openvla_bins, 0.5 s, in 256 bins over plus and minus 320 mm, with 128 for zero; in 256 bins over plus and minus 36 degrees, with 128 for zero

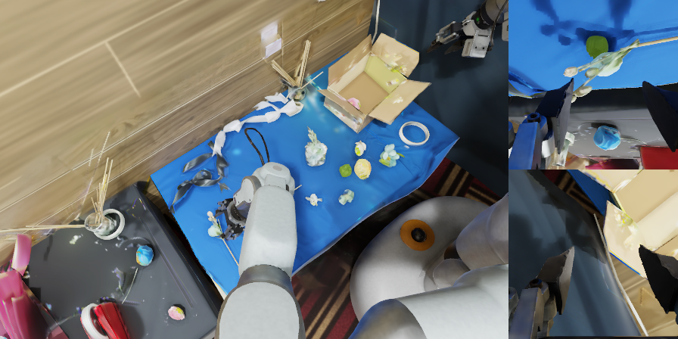R 534 -344 876, -13 11 98, -99 -5 -13, 54. L -101 160 852, -47 41 78, 26 91 -32, 55. Camera 897, -6 -44 -90

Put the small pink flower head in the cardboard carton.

128 128 128 128 128 128 148 128 128 127 129 127 129 160
